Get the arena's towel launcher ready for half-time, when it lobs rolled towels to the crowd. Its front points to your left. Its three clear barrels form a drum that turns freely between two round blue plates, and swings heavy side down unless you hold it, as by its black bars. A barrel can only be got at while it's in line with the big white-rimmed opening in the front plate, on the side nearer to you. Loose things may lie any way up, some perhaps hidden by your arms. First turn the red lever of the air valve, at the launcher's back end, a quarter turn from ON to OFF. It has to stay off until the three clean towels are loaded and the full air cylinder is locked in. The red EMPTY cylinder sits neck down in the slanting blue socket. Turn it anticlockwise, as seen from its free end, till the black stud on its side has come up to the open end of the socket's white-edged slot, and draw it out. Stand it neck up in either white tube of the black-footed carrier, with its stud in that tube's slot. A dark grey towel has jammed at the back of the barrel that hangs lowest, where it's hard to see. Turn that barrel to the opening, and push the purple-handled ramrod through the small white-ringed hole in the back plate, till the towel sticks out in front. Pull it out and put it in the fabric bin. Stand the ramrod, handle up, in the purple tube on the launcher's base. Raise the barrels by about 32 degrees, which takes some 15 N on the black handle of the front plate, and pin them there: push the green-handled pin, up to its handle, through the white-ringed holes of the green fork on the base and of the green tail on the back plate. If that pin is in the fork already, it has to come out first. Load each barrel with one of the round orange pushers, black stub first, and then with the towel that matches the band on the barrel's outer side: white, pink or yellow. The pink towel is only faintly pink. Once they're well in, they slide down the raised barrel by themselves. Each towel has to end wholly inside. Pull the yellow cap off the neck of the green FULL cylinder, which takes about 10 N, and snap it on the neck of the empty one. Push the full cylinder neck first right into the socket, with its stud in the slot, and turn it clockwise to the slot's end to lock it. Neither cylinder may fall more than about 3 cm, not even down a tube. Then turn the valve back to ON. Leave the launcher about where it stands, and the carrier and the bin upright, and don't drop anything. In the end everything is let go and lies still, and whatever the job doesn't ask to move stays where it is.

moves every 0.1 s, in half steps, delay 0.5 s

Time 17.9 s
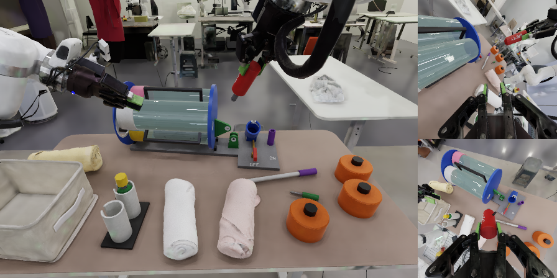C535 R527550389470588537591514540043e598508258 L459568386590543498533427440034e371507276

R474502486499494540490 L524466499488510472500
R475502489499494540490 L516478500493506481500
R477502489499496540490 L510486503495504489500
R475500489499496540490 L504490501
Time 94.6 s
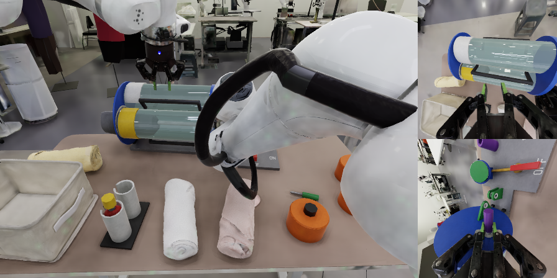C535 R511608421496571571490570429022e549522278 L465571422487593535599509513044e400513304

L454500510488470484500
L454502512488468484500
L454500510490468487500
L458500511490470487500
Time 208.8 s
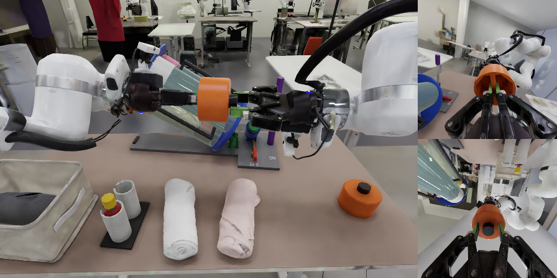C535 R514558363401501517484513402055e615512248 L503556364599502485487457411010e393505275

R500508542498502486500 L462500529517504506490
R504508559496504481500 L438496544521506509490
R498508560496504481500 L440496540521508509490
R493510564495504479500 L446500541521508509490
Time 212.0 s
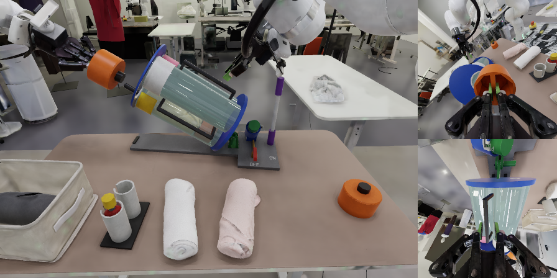C535 R518569438441576527476516404034e582516303 L427552416587547485463542417010e385515309

R497504496 L515508524
R496504497 L514504518
L518506519
L518506519
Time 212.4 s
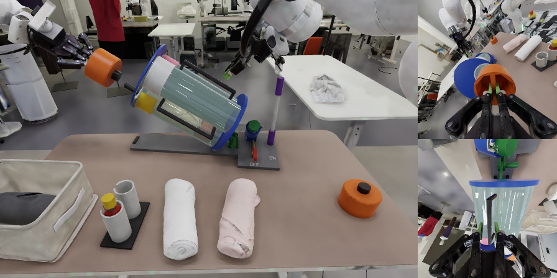C535 R518569440443578527477516404034e580518306 L423554423585551487459548422010e384518315

L512502514
L509500511
L511502512
L513504512
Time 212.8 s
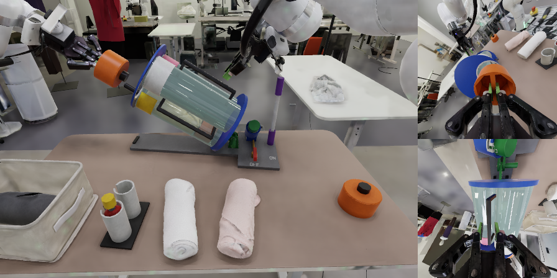C535 R518569440443578527477516404034e581518305 L426556428585552487459548423010e385521318

L513502512
L507500509
L501498506
hold
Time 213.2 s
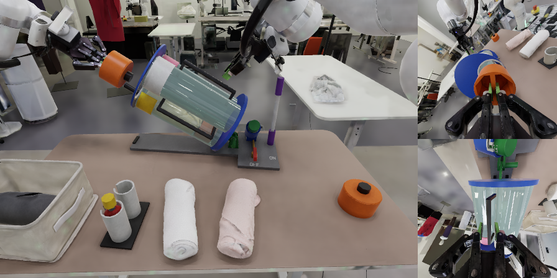C535 R517569440443578527477516404034e580518305 L429557430585552487459548423010e386522320

hold
hold
hold
hold
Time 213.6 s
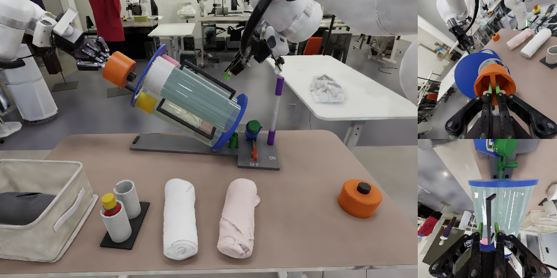C535 R517569440443578527477516404034e580518305 L430558431585552487459548423010e386523322

hold
hold
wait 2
R496504501
R489510505
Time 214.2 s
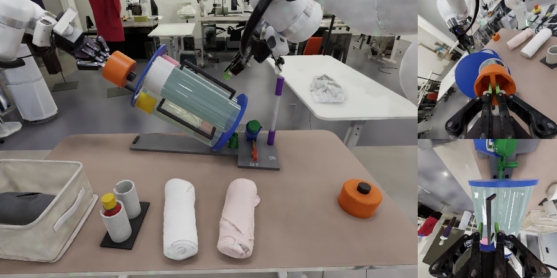C535 R517569440443578526477516404034e580518306 L430557432585552488459548423010e386523322

R478524511
R472532516
R472534516
R474530513
R485518508
R491512505
R498502502500502500489
R498500502500502500489
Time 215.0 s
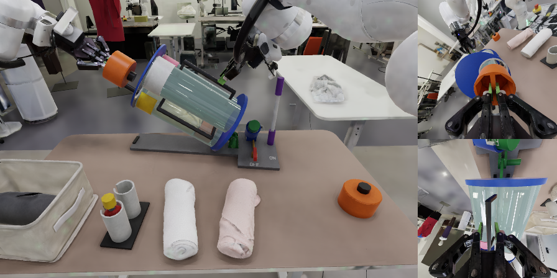C535 R513575442443578526477515404034e578520308 L430557432585552488459548422010e386523322

R498500500500502500492
hold
hold
hold
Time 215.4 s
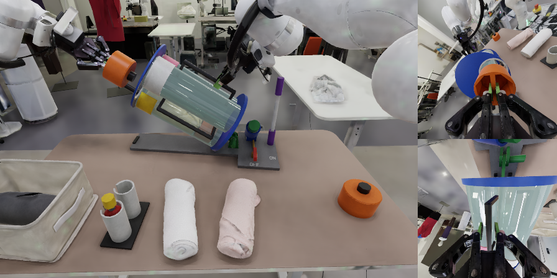C535 R510578444443578526477515404032e577522310 L430557432585552488459548422010e386523322

hold
hold
hold
hold
R501500494502500498500
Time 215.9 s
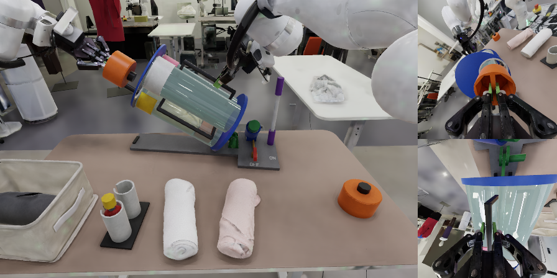C535 R510578444443577527476515404023e576522310 L430557432585552488459548422010e386523322

R500498488504502499500
R498496467510506499500
R496498453512508498500
R491504444514508498500
R491508450510506497500
R495510465510506497500
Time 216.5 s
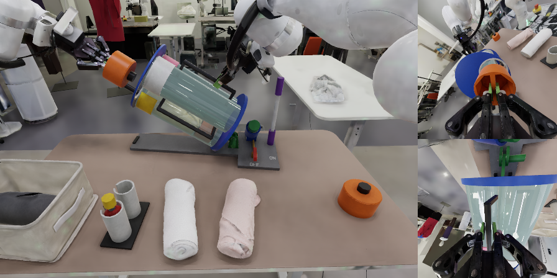C535 R510578443443577528476516404023e577521309 L430557432585552488459548422010e386523322

R496506473508504499500
R495506479506504499500
R493508481504504499500
R494506485504504499500
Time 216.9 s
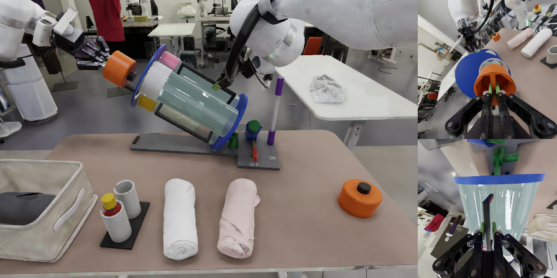C535 R508578434446575537471525408023e579515299 L430557432585552488459548422010e386523322

R494506485
R497504490502500500500
R497504490504502501500
R495504489
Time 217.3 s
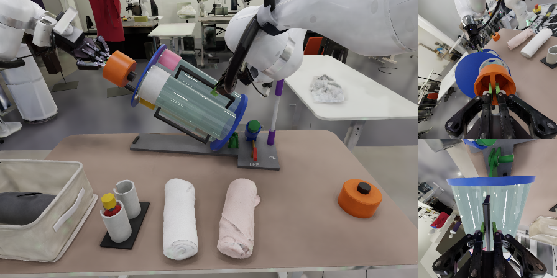C535 R507579429448573543468530410023e581512293 L430557432585552488459548422010e386523322

R494504487
R495502493500500500477
R498500500502500500477
R498500500500500500480
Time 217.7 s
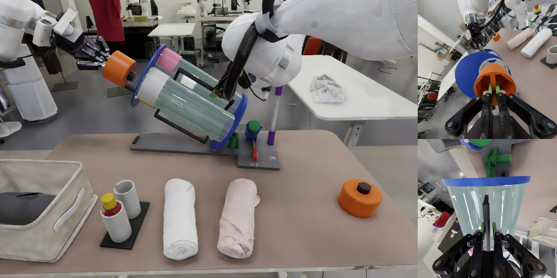C535 R507580427449573546467533411023e582512291 L430557432585552488459548422010e386523322

R498502498500500500485
R498502498500500500485
R498502498500500500484
hold
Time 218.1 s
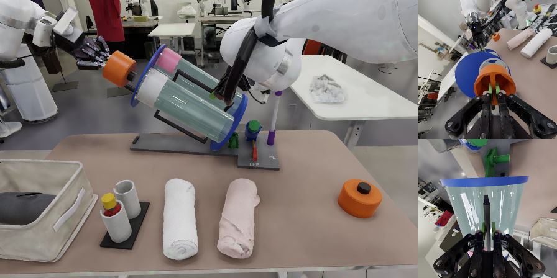C535 R506580425449572548466534412018e582511290 L430557432585552488459548422010e386523322

hold
hold
hold
hold
hold
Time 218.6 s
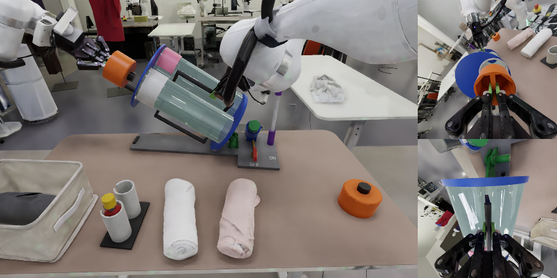C535 R506580425449571548466535413016e582511290 L430557432585552488459548422010e386523322

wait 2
L504504499
L508506499
L516512498502500500490
L523516495
L527518494502498500490
L525518493
L523518493
L523518493
L525518495
L525516493
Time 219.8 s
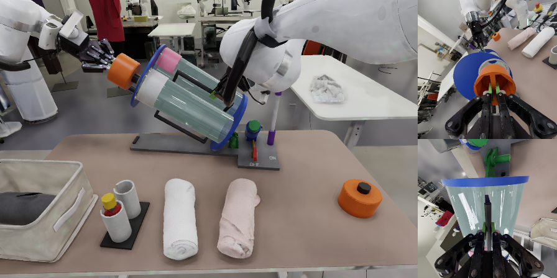C535 R506580425449571548466535413016e582511290 L434560432585551488460549423010e387523321

L527518494
L529520492
L523516495
L517512496
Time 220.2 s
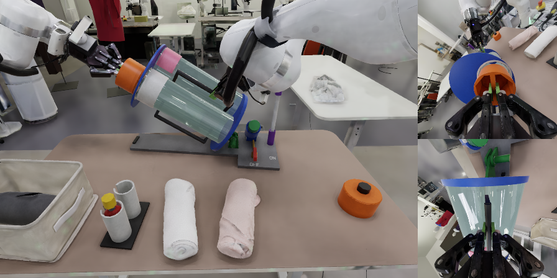C535 R506580425449571548466535413016e582511290 L439563431585551489460549423010e389521319

L513508496
L515510494
L515510496
L511508495
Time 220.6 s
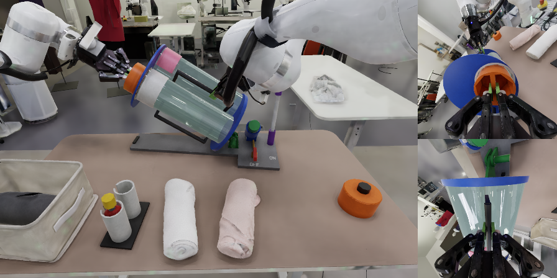C535 R506580425449571548466535413016e582511290 L445567430585552489460549423010e391521318

L508504497
L508506497
L508506497
L508506497
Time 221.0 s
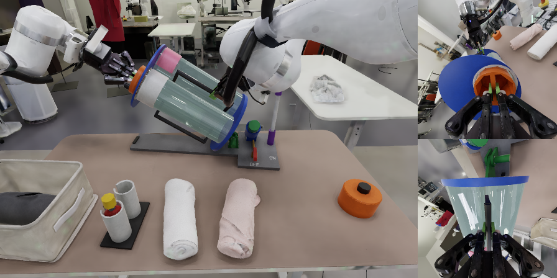C535 R506580425449571548466535413016e582511290 L449569429585552489460549423010e392520318

L504502497
hold
hold
hold
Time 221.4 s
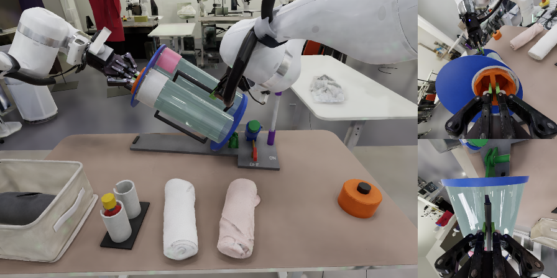C535 R506580425449571548466535413016e582511290 L450570429585552489460549423010e392520318

hold
hold
hold
hold
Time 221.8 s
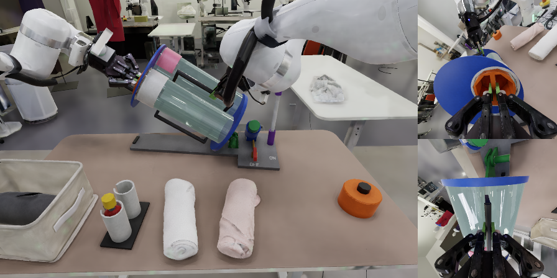C535 R506580425449571548466535413016e582511290 L451571429585552489460549423010e393520317

hold
L500500500500500500519
L500500500500500500519
L500500500500500500519
L500500500500500500510
hold
